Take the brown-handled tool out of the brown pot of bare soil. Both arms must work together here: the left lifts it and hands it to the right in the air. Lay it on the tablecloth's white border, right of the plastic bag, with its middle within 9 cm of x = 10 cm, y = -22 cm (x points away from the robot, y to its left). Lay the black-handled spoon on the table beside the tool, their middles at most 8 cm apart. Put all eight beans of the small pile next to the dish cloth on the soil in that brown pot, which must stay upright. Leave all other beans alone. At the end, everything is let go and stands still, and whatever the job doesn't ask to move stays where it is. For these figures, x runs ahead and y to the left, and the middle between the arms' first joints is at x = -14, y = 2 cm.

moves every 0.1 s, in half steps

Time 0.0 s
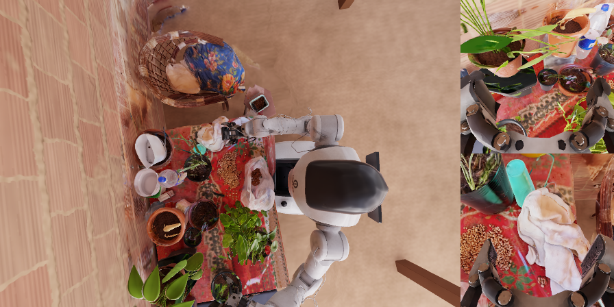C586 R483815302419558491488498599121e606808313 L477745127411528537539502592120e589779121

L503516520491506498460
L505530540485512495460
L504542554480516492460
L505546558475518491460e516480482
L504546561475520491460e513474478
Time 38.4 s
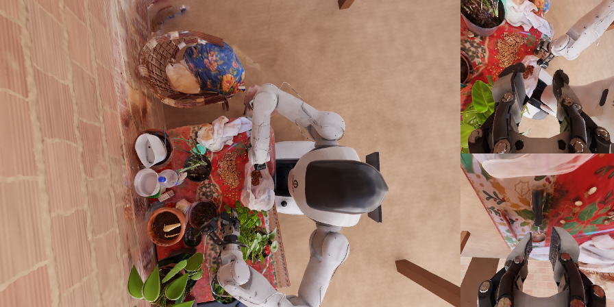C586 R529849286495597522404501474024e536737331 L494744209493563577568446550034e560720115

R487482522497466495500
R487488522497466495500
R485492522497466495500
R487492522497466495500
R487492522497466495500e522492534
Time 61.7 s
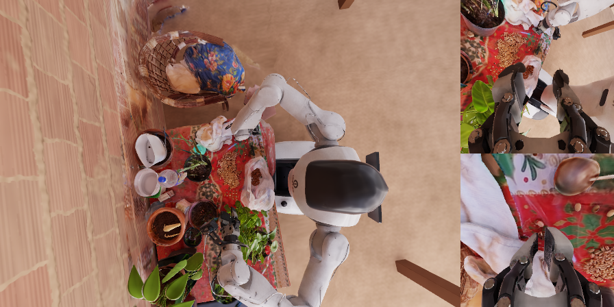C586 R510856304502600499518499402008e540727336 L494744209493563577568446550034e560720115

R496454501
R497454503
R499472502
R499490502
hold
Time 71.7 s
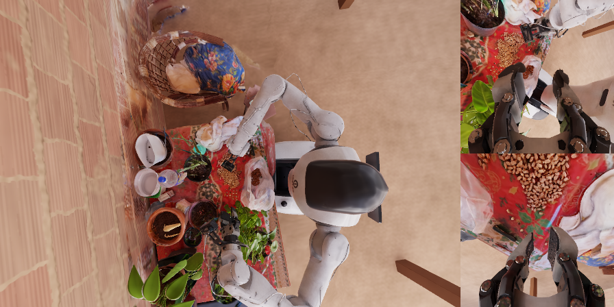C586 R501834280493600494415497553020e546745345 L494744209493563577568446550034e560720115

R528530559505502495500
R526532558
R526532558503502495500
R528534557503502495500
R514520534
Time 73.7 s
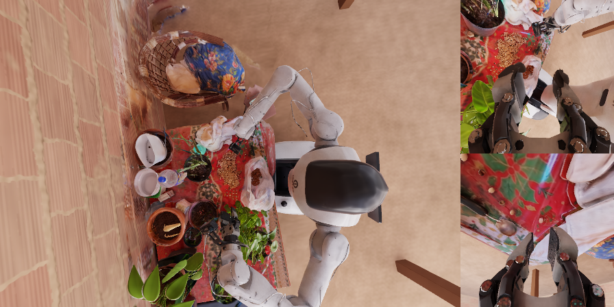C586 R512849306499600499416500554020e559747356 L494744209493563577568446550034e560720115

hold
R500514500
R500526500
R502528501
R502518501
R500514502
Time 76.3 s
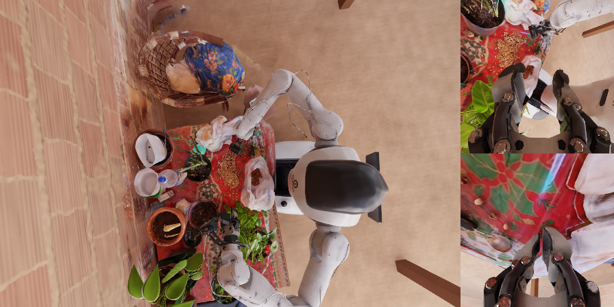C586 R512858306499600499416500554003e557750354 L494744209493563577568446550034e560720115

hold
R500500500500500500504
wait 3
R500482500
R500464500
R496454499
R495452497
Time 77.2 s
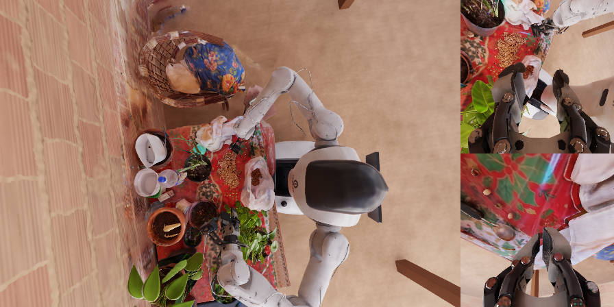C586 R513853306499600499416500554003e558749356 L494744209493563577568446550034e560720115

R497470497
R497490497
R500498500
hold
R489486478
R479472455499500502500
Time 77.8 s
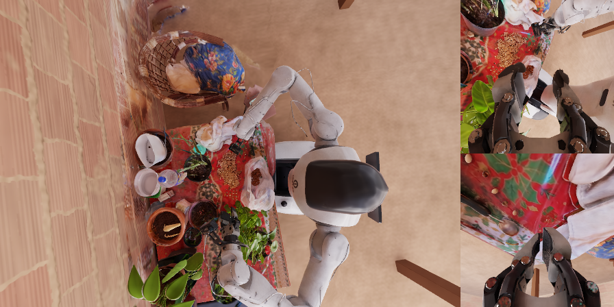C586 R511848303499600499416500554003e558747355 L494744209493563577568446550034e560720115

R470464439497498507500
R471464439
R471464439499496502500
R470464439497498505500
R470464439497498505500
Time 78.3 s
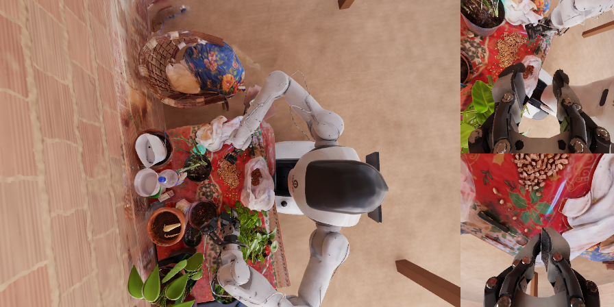C586 R505839288496600497415498553000e549746348 L494744209493563577568446550034e560720115

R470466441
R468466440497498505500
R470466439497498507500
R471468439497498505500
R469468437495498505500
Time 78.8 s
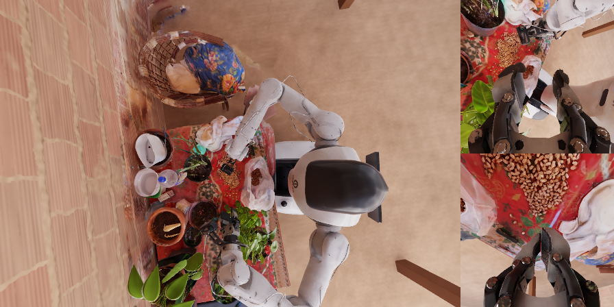C586 R498831273492600495414496551000e541744339 L494744209493563577568446550034e560720115

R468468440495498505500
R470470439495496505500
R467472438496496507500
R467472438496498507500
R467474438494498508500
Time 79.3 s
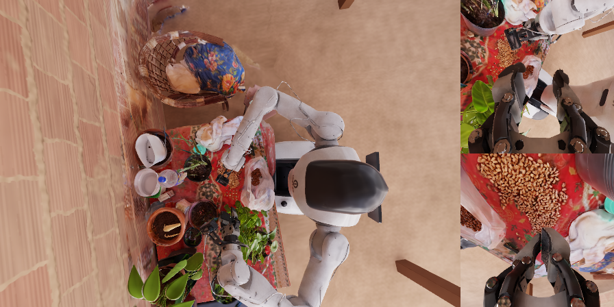C586 R491825259488599491413494549000e536743331 L494744209493563577568446550034e560720115

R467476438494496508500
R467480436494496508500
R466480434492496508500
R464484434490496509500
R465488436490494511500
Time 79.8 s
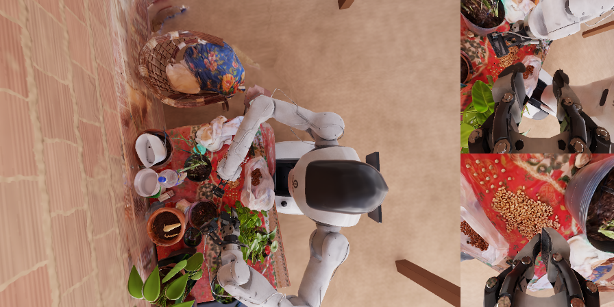C586 R482820243481597484412491547000e531743320 L494744209493563577568446550034e560720115

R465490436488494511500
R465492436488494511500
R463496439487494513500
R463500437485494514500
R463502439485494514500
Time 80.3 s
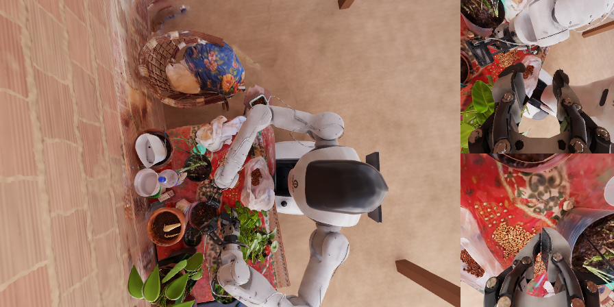C586 R472818227471591471411486543000e529745311 L494744209493563577568446550034e560720115

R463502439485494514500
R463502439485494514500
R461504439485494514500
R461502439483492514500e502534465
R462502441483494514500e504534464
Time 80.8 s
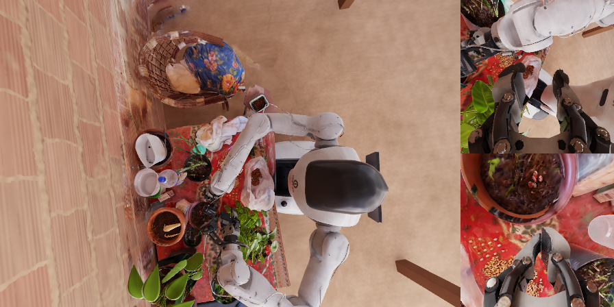C586 R462818211461581456411479540000e529751303 L494744209493563577568446550034e560720115

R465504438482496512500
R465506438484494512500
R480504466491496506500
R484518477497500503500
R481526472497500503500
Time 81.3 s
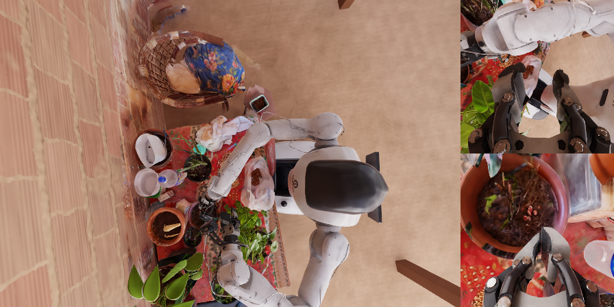C586 R454820198456572446411475539000e530756293 L494744209493563577568446550034e560720115

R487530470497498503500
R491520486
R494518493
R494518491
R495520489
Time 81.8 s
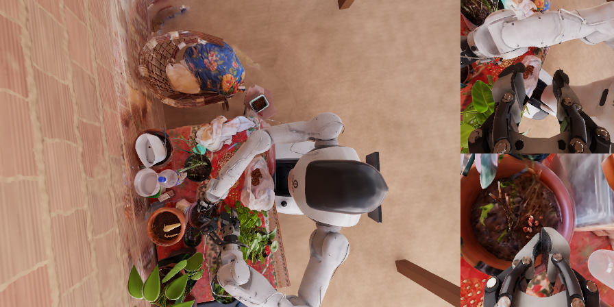C586 R452825194456571445411475539000e531758285 L494744209493563577568446550034e560720115

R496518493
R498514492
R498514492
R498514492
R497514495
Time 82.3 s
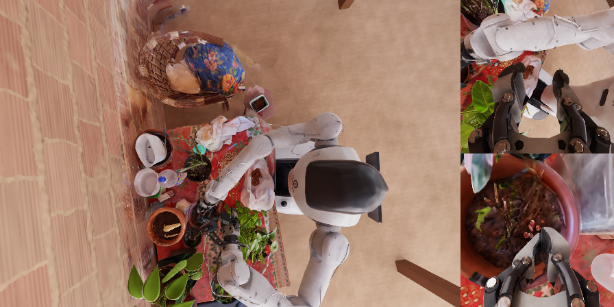C586 R451828193456571445411475539000e533760280 L494744209493563577568446550034e560720115

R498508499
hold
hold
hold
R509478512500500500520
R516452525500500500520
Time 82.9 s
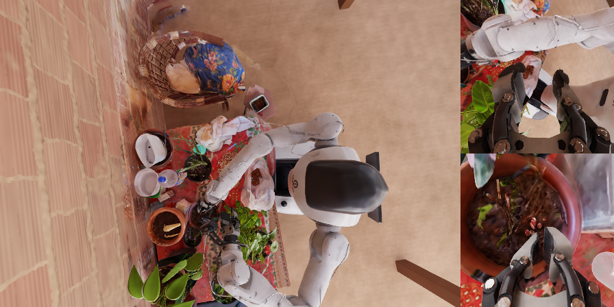C586 R452828193456571445411475539006e533760281 L494744209493563577568446550034e560720115

R523442536498500500514
R530446540
R537460545496500499500
R536466547494500499500
R538474549494500499500
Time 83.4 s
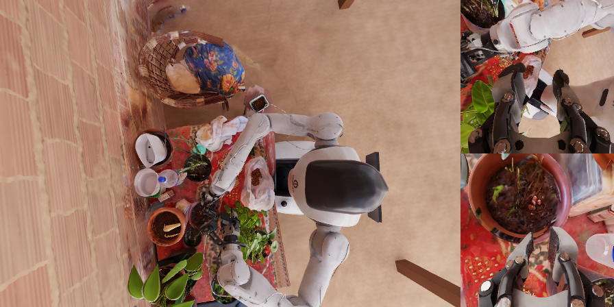C586 R459817204456570444412476540020e530755304 L494744209493563577568446550034e560720115

R538476549494502499500e516508578
R540478548494502499500e520510576
R540478548494502499500
R538478551494502499500
R538478551
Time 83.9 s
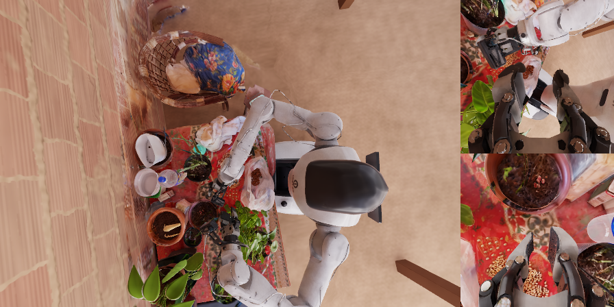C586 R470812219455567441412478543020e535756324 L494744209493563577568446550034e560720115

R538478551494502499500
R538478549494502499500
R521486530
R520488522e521508530
R522484526496502501500e524508533
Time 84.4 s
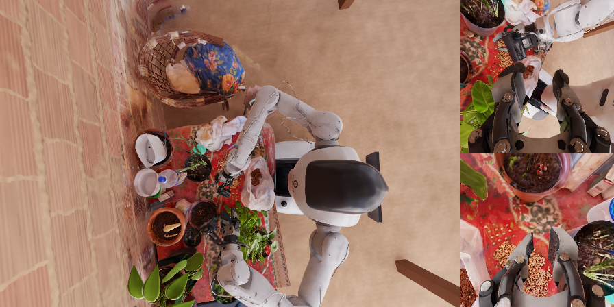C586 R477808228454565440413480544020e541756336 L494744209493563577568446550034e560720115

R521486528
R513492520
R510492516498500500500
R511490514
R511492514498500499500
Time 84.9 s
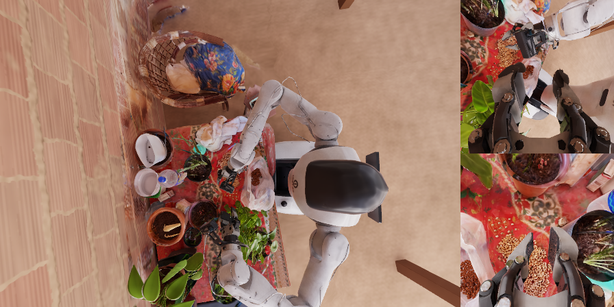C586 R481806233454564439413481545020e545755341 L494744209493563577568446550034e560720115

R509492510
R507492511
R509492510498502500500
R509492510
R506494507
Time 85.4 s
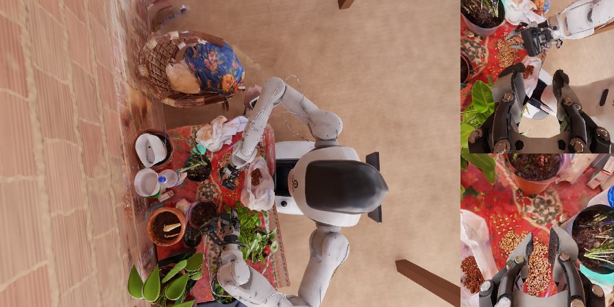C586 R483805236454564438413481546020e547755344 L494744209493563577568446550034e560720115

R500496502
hold
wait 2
R506510519505502495500
R517526539514502489500
R522534550521502483500
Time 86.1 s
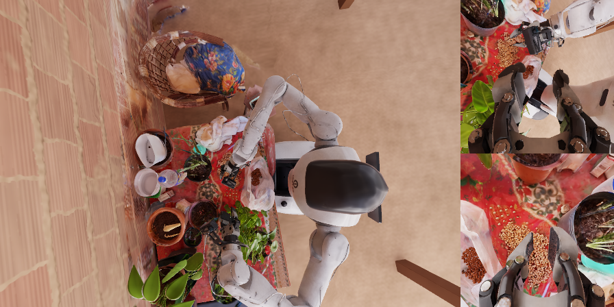C586 R486809241457570443413484546020e549754346 L494744209493563577568446550034e560720115

R524534552523504482500
R522532552525504482500
R525534554526504480500
R523532554524504480500
R524534552524504480500e497502495
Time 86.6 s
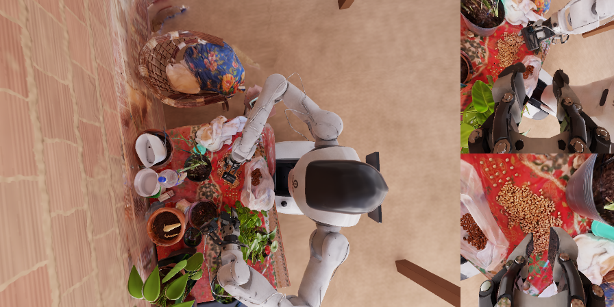C586 R491817254469586461412489546020e548751347 L494744209493563577568446550034e560720115

R522536552524504480500e497506495
R523536548520502481500
R521536548519502483500
R522540552519502485500
R522540550516502488500
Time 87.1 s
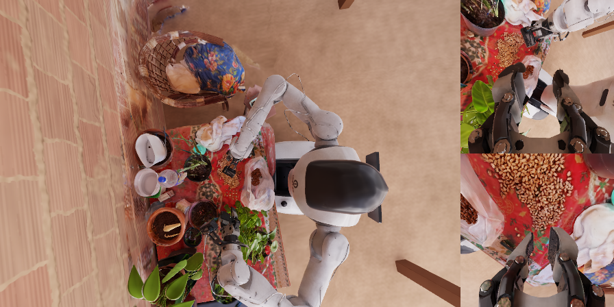C586 R497827267482596479412494547020e548752346 L494744209493563577568446550034e560720115

R522540552514502489500
R523542554514502489500
R520542553512502489500
R520544553512500489500
R521544555510500491500
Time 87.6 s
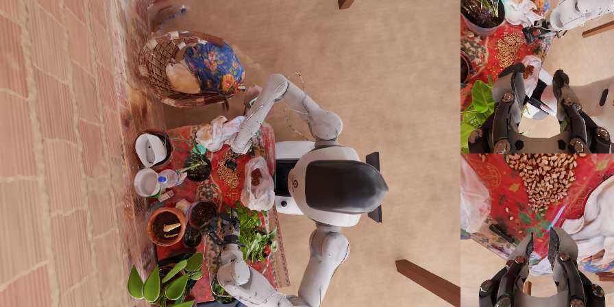C586 R503838281492599491412497547020e551753348 L494744209493563577568446550034e560720115

R516526533507502494500
R513522528505502497500
R513524528505500497500
R516528533505500495500
R509518521
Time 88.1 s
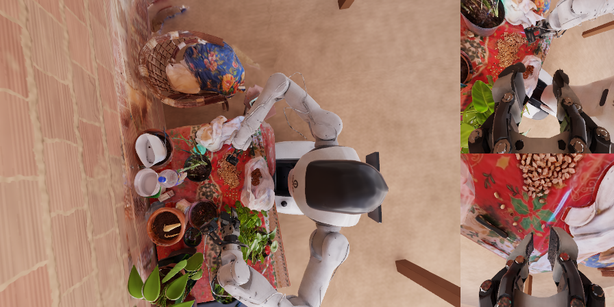C586 R506844288496600495412498548020e553754350 L494744209493563577568446550034e560720115

R506514517503500497500
R508514517e498492500
R508514517503500497500e498490500
R506510515
R503508514503500497500
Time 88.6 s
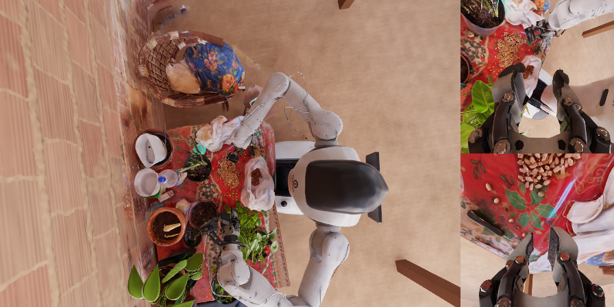C586 R507847292497600498412499548020e553753350 L494744209493563577568446550034e560720115

R505510513
R505510513
R506508509
R503504505
R503502503
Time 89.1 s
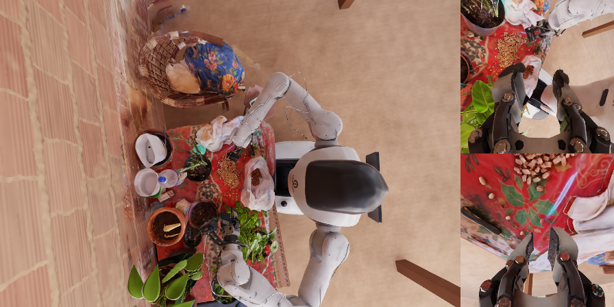C586 R508848294498600498412499548020e553754351 L494744209493563577568446550034e560720115

R502502501
hold
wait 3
R500516500502506500500
R500526500502510500500
R500528502500510500500
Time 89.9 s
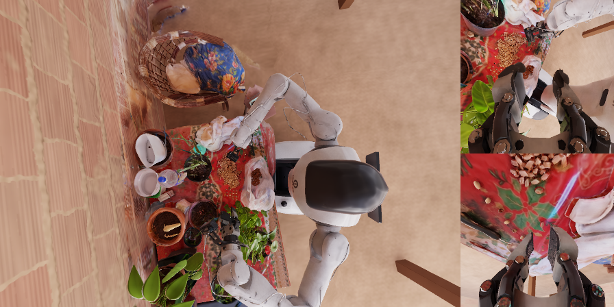C586 R508852294498600499414499552020e553755350 L494744209493563577568446550034e560720115

R500518502500506500500
R500514502502504500500
R498514500500504500500
R500516502500506500500
R500512502
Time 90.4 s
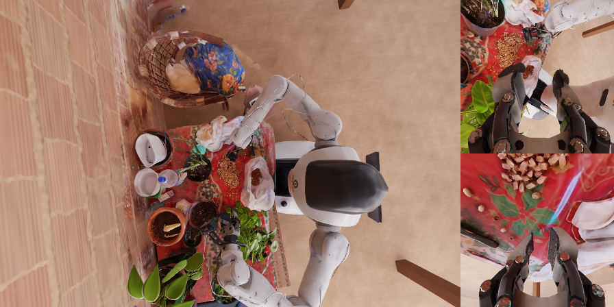C586 R508856294498600499417499555020e553757349 L494744209493563577568446550034e560720115

R500510500
R498508500
R499508502
R498508500
R500506500
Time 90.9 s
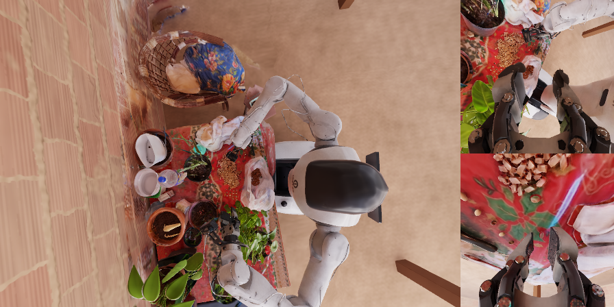C586 R508858294498600499417499555020e552757348 L494744209493563577568446550034e560720115

hold
hold
hold
R498500500500500500494
R498500500500500500494
R500500502500500500490
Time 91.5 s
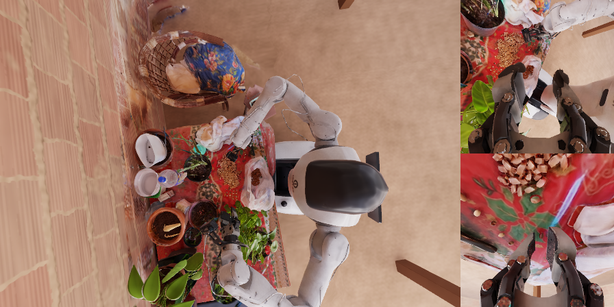C586 R508858294498600499417499555014e552758348 L494744209493563577568446550034e560720115

R500500500500500500492
R500500500500500500494
R500500500500500500495
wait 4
R500500500500500500504
hold
hold
hold
R500482500
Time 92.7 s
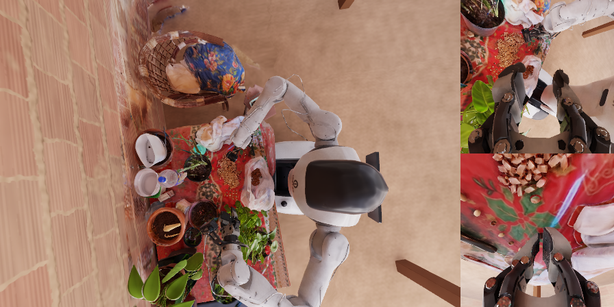C586 R508858294499600500417499555004e552757348 L494744209493563577568446550034e560720115

R500464500
R496452499
R496452499
R496470499
R496488499
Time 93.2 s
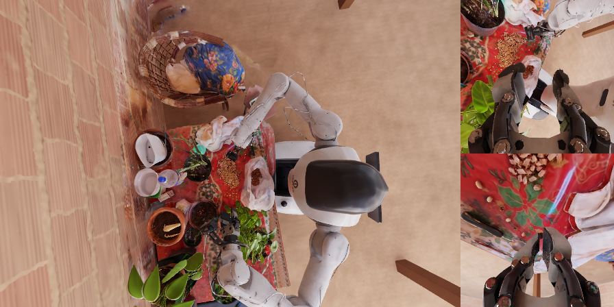C586 R508849294498600500417499555004e554754350 L494744209493563577568446550034e560720115

hold
hold
R489486480
R478474458497500503500
R470466443495498505500
R471466445497498505500
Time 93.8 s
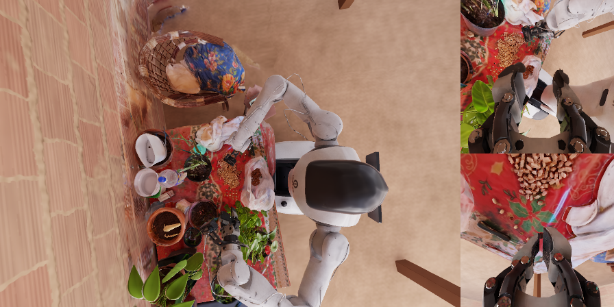C586 R504844286497600498417499555004e549754347 L494744209493563577568446550034e560720115

R470466443497498505500
R470466443497498505500
R470468443495496505500
R470468443495496505500
R470468443495498505500e469480464
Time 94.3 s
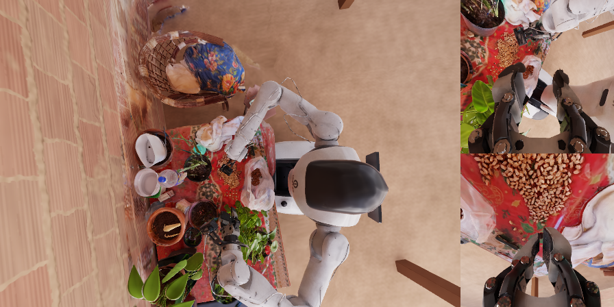C586 R497836272493600494415497553004e542752339 L494744209493563577568446550034e560720115

R470468441495498505500e469478462
R469468446497498505500
R471470445495498505500
R470470441494496508500
R470470441494496508500
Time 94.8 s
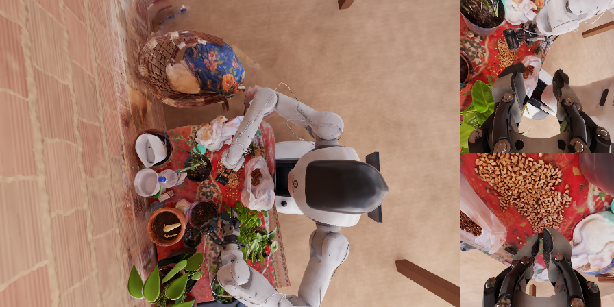C586 R490828257488599489414495551004e536749330 L494744209493563577568446550034e560720115

R470472441494496508500
R468472442494496508500
R468474440492496508500e481484461
R467476438490496509500e484486465
R467482444490494511500
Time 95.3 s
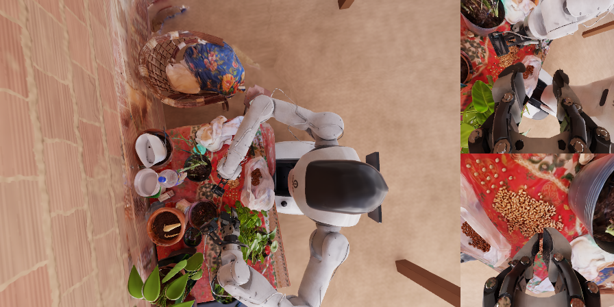C586 R482822242482597481413493549004e532747321 L494744209493563577568446550034e560720115

R466484442489494513500
R464486441489494513500
R465492438487492513500
R464496441485492516500
R464500443485492516500
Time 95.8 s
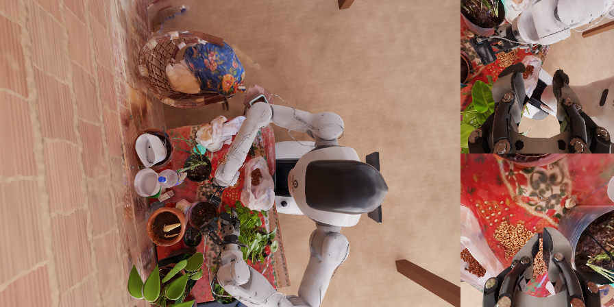C586 R474819228472591470411487545004e530748314 L494744209493563577568446550034e560720115

R464502443485492514500
R464502441483494514500e500532471
R462502443485494514500e501532469
R466504440484494512500
R464502441487494513500
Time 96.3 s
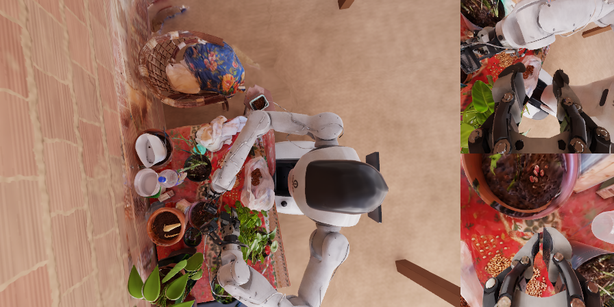C586 R463818212461580454411480541004e530754305 L494744209493563577568446550034e560720115

R464500443489494513500
R464502443488494511500
R467508444490496509500
R481508470495498505500
R486520476
